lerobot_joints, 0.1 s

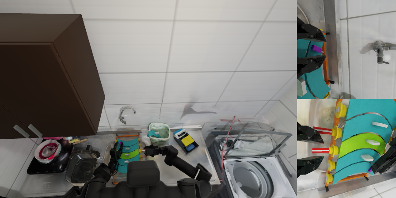R joints -30 -42 57 -107 11 23 39, 439 -24 69, 31 58 -75, 90 7 43, 33. L joints 0 45 -40 -99 39 -12 29, 503 228 97, 96 -10 -27, -10 -99 0, 36. Camera -107 -14 1352, 70 -3 -72, -1 -100 3
{"right_j1.pos": -30.0, "right_j2.pos": -41.9, "right_j3.pos": 57.3, "right_j4.pos": -106.7, "right_j5.pos": 10.8, "right_j6.pos": 23.2, "right_j7.pos": 38.8, "right_grip.pos": 32, "left_j1.pos": -0.2, "left_j2.pos": 45.4, "left_j3.pos": -39.7, "left_j4.pos": -99.0, "left_j5.pos": 39.4, "left_j6.pos": -11.6, "left_j7.pos": 29.2, "left_grip.pos": 35}

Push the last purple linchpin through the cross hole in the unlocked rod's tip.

{"right_j1.pos": -30.0, "right_j2.pos": -41.9, "right_j3.pos": 57.3, "right_j4.pos": -106.7, "right_j5.pos": 10.8, "right_j6.pos": 23.2, "right_j7.pos": 38.8, "right_grip.pos": 33, "left_j1.pos": -2.4, "left_j2.pos": 41.9, "left_j3.pos": -40.3, "left_j4.pos": -93.0, "left_j5.pos": 38.4, "left_j6.pos": -13.0, "left_j7.pos": 26.8, "left_grip.pos": 31}
